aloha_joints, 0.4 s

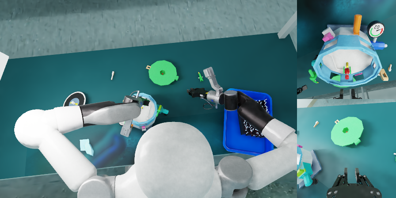R joints 59 72 -84 -101 95 22 3, 475 -211 116, 54 54 -65, 42 -84 -35, 20. L joints -109 38 116 -118 39 -21 -51, 417 56 199, 44 -21 -87, 44 90 0, 21. Camera 8 51 1260, 36 -2 -93, -9 -100 -1
[-1.909, 0.667, 2.027, -2.052, 0.685, -0.365, -0.899, 0.30, 1.036, 1.263, -1.459, -1.771, 1.661, 0.378, 0.047, 0.29]

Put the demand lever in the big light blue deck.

[-1.909, 0.667, 2.027, -2.052, 0.685, -0.365, -0.899, 0.31, 1.048, 1.149, -1.360, -1.631, 1.664, 0.570, -0.104, 0.29]
